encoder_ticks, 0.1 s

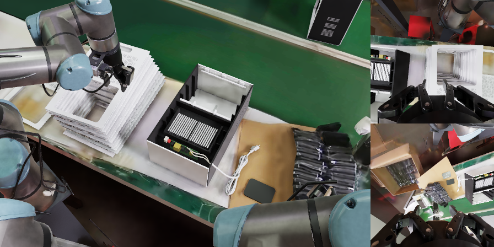R joints 44 -127 111 -95 -71 -40, 372 -372 419, 47 -2 -88, 4 100 -1, 87. L joints 71 -108 125 -108 -90 -43, 368 317 190, 0 0 -100, -40 92 0, 52. Camera 43 -306 1006, 39 39 -84, 71 -71 0
2550,606,3308,965,1240,1589,87,2859,821,3474,822,1020,1564,52

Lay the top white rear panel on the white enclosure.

2550,606,3308,965,1240,1589,87,2859,851,3530,736,1020,1564,44
